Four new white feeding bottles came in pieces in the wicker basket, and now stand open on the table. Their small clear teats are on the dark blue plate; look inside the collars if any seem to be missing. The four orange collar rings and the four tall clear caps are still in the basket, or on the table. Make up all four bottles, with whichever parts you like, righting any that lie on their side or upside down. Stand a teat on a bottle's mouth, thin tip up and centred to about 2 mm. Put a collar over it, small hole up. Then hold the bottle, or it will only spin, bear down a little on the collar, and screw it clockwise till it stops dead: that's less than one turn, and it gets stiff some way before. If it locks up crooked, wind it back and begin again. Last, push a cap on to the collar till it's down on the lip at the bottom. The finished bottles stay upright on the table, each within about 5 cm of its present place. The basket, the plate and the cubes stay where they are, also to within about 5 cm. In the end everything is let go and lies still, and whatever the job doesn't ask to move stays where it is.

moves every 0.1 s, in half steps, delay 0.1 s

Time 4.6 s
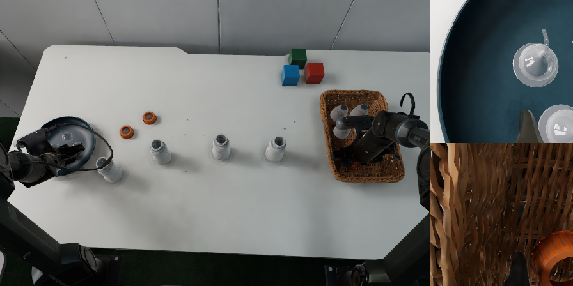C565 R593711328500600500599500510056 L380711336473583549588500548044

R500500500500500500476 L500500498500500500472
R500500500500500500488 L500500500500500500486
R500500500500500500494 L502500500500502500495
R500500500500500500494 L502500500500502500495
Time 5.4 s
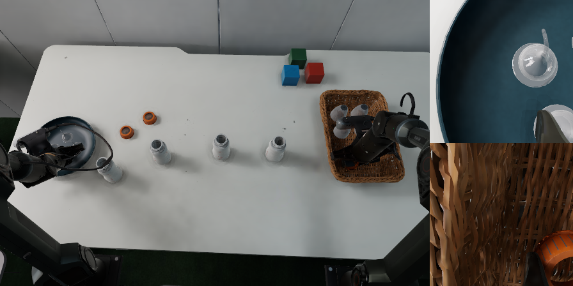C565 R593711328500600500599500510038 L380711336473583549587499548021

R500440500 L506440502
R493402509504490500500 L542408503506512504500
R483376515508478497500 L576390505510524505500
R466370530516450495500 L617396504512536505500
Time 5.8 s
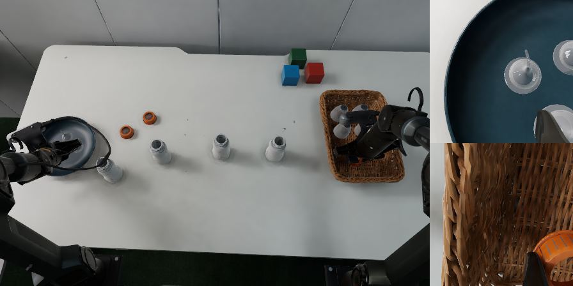C565 R593702329500600501599500512038 L383701337474581553589499546021

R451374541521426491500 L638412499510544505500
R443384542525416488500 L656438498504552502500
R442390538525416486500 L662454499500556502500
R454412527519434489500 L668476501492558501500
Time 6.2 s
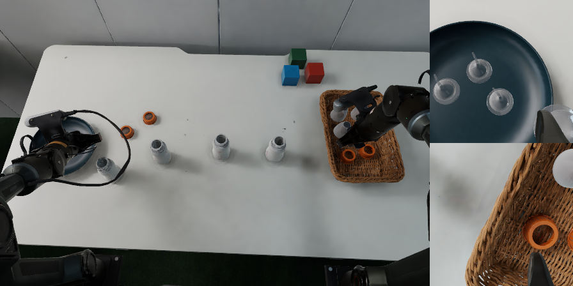C565 R586683336501599514588492547034 L405685340487576564597499522021

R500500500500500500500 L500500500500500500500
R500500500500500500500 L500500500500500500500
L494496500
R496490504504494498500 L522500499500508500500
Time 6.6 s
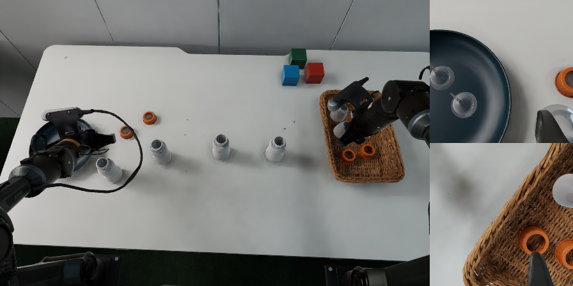C565 R584679337501598517580489558034 L414684340493576564599499512021

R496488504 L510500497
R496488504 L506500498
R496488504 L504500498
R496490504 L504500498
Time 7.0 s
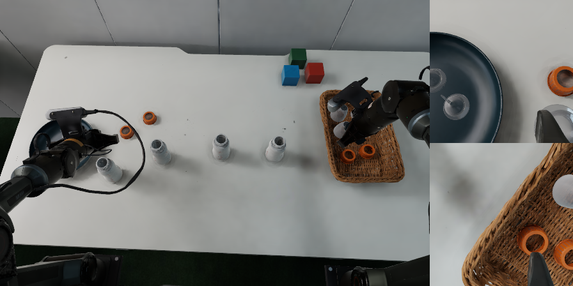C565 R584679337501598518580489559034 L415684340494576565599499510021

R496492504 L504500498
R498494504
R500496504
R502496504
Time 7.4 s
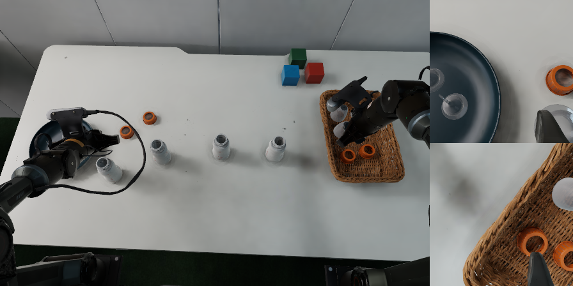C565 R583678338501598518579488560034 L416684340495576564600499509021

R502498504
R510516501496512502514 L527496508498508500500
R520534501492524505506 L553494517496518500500
R532564494484544507514 L598488524496532500500
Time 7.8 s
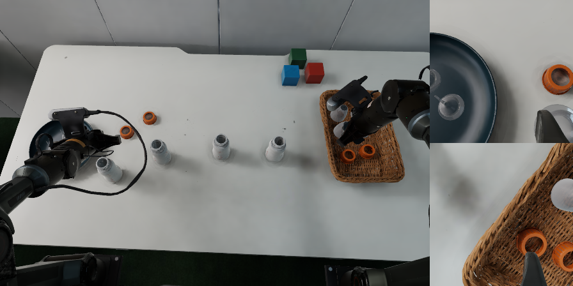C565 R583678338501598518580488558042 L418684340497576564600499507021

R539588487478558507511 L628484528494542500500
R541594481476564508523 L648486520492548501500
R539590477476560508516 L655486510492550503500
R530572476480548505508 L656486496492550503500
